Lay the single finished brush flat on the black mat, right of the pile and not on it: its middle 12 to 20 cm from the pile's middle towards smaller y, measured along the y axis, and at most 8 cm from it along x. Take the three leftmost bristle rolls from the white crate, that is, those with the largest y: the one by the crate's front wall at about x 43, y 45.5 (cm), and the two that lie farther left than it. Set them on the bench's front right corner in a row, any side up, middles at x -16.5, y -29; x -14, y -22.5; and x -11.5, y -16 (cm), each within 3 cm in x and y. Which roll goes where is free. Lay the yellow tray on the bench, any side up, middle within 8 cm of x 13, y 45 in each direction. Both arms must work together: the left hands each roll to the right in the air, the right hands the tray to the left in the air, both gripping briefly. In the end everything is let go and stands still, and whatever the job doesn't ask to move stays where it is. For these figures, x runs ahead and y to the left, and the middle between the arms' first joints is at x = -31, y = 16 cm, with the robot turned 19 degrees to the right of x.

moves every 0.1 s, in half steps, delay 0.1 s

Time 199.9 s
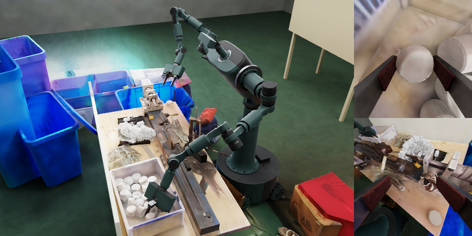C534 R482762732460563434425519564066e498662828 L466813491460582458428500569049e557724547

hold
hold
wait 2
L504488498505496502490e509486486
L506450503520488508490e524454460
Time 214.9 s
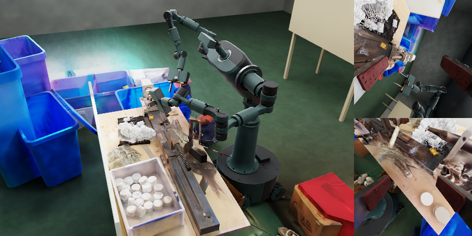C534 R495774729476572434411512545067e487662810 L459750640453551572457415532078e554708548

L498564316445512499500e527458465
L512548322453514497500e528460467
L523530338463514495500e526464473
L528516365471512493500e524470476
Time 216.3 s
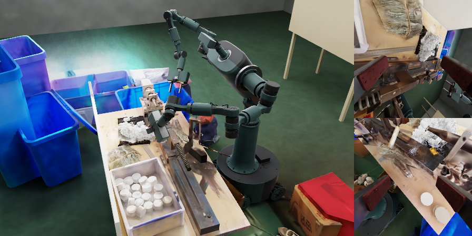C534 R495774729476572434411512545067e487662810 L463768579465583544462445574078e561701540

L518636285453500493500e501538497
L545640250446502488500e504544495
L578630244444506480500e502548499
L595602269449508477500e504544498
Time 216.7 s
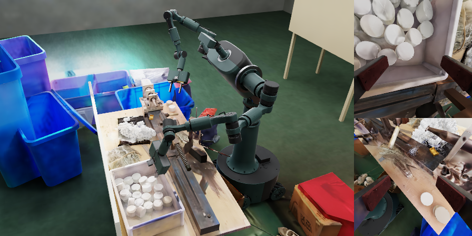C534 R495774729476572434411512545067e487662810 L472793533473596513461477589078e561707539

L589568322461508478500e503534501
L559536394476504485500e499522503
L522512461492502493500e500508500
L505504493
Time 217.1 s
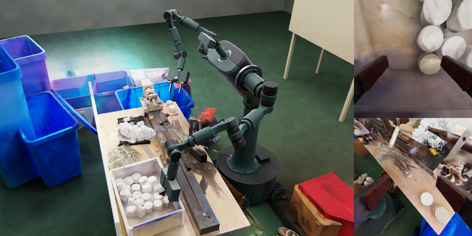C534 R495774729476572434411512545067e487662810 L486803507485599494464500593078e562713539

hold
hold
hold
L500504500
L501508502
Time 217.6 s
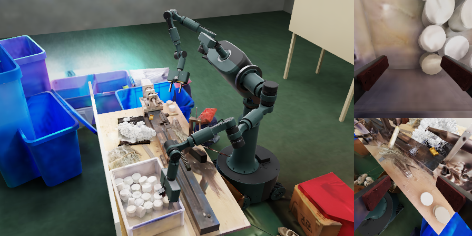C534 R495774729476572434411512545067e487662810 L486803507485599495464500593078e561713540

L503510501
L502510499
L503508501
L503508501
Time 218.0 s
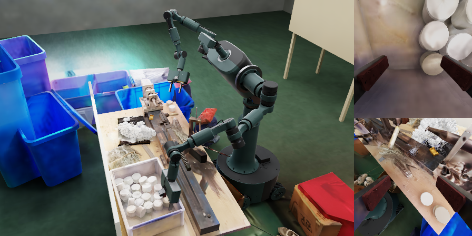C534 R495774729476572434411512545067e487662810 L486805507485599495464500593078e561714540

L502508499
L502508499
L501508502
L500508500501500497500e492510511
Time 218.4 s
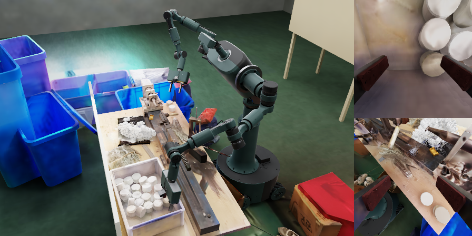C534 R495774729476572434411512545067e487662810 L486807507485599495464500593078e561715540

L502508499e490512512
L503510501
L503510501
L500506500
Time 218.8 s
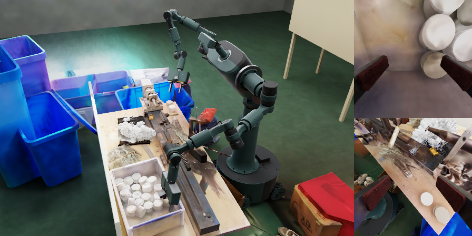C534 R495774729476572434411512545067e487662810 L487808507487599495464500593078e560717542

hold
hold
hold
hold
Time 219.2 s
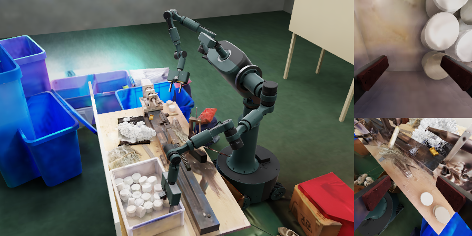C534 R495774729476572434411512545067e487662810 L487809507487599495464500593078e560717542

L498502501
L498504501499500503500
L498504501
L500504500
L500504500
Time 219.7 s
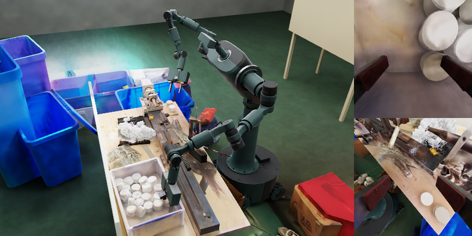C534 R495774729476572434411512545067e487662810 L486810507485599495464500593078e560717541

L499504498
L500504500
L500504500
L500504500500498500493
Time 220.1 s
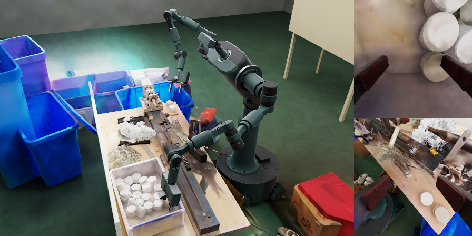C534 R495774729476572434411512545067e487662810 L486810507485599495464499593078e560718541

L500502500500498500493
L502502499500500500485
L502502499500500500485
L502502499499500498485
